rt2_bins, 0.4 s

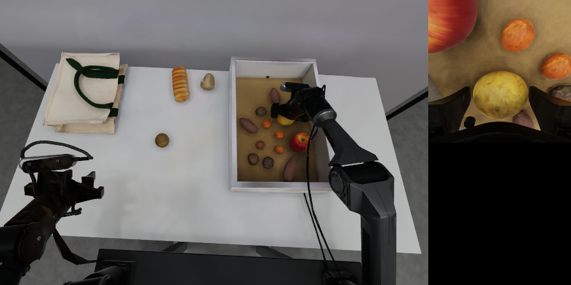R 558 -203 28, 25 -3 -97, 10 99 -1, 82. L 245 376 244, 59 19 -78, -4 98 21, 45. Camera 160 47 758, 35 2 -94, 6 -100 0

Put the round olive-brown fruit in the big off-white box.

0 122 171 190 138 108 153 42 128 128 128 128 128 128 137
